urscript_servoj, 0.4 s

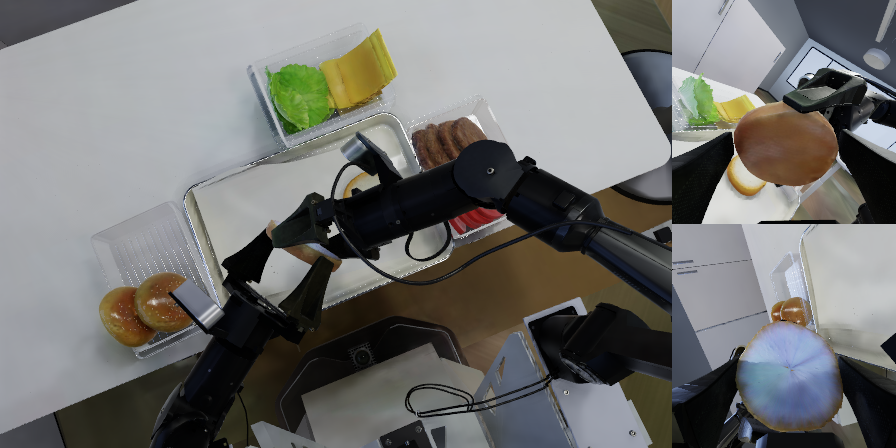R joints 28 87 -59 74 51 1, 248 36 188, 7 88 -48, -23 -45 -86, 91. L joints -29 72 -14 26 -62 -57, 241 56 192, 62 -78 5, -63 -46 63, 99. Camera 162 27 756, 17 -6 -98, -34 -94 0
servoj([0.4804, 1.5129, -1.0221, 1.2874, 0.8969, 0.0103]) # right
rq_move(21) # right
servoj([-0.5065, 1.2518, -0.2518, 0.4494, -1.0828, -0.9971]) # left
rq_move(2) # left

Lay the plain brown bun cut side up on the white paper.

servoj([0.4810, 1.5129, -1.0213, 1.2874, 0.8970, 0.0118]) # right
rq_move(50) # right
servoj([-0.3296, 1.0795, -0.1447, 0.6568, -1.0681, -1.1386]) # left
rq_move(0) # left
